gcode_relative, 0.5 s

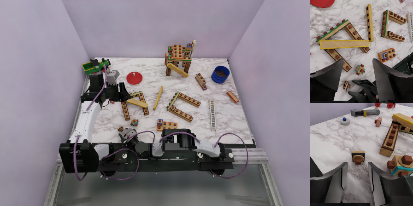R 139 236 30, 72 69 -1, 69 -72 1, 48. L 297 216 199, 59 -55 -58, -37 -83 41, 66. Camera -161 69 939, 48 -3 -87, -1 -100 2

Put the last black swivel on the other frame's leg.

T1 G91 G1 X0.0 Y0.5 Z0.5 A0.0 B0.0 C0.0 S47.1
T2 G91 G1 X0.0 Y0.0 Z0.0 A0.0 B0.0 C0.0 S65.0
